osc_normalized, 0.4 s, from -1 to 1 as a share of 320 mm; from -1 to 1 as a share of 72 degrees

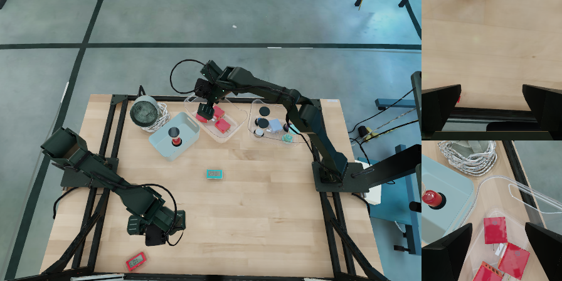R 272 59 129, 13 52 -85, 97 -25 0, 63. L -222 190 69, -33 -5 -94, 11 -99 1, 79. Camera -264 23 935, 41 0 -91, 2 -100 1

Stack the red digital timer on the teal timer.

[0.000, 0.000, 0.000, 0.000, 0.000, 0.000, -0.59, -0.067, 0.179, 0.016, 0.018, 0.012, -0.265, -1.00]
